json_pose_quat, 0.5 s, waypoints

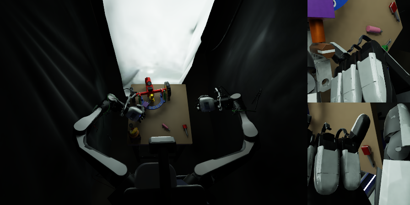R 483 -304 100, -1 -1 -100, 4 -100 1, 25, tips 49 95 61, 51 45 66, 27 74 -2, 39 71 -18, 48 69 -36. L 445 121 65, 28 -19 -94, -58 -82 -1, 14, tips 33 -98 63, 36 -46 71, 25 -74 9, 40 -72 -4, 57 -69 -15. Camera -100 38 1163, 49 -1 -87, 1 -100 1
{"right": {"position": [0.483, -0.304, 0.100], "rotation": [0.005, 1.000, 0.021, -0.004], "gripper": 0.025, "thumb": [0.049, 0.095, 0.061], "index": [0.051, 0.045, 0.066], "middle": [0.027, 0.074, -0.002], "ring": [0.039, 0.071, -0.018], "little": [0.048, 0.069, -0.036]}, "left": {"position": [0.445, 0.121, 0.065], "rotation": [0.047, 0.939, -0.299, 0.163], "gripper": 0.014, "thumb": [0.033, -0.098, 0.063], "index": [0.036, -0.046, 0.071], "middle": [0.025, -0.074, 0.009], "ring": [0.040, -0.072, -0.004], "little": [0.057, -0.069, -0.015]}}

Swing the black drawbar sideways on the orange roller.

{"right": {"gripper": 0.030, "index": [0.051, 0.046, 0.066]}, "left": {"position": [0.447, 0.123, 0.065], "rotation": [0.052, 0.935, -0.313, 0.161], "gripper": 0.000}}
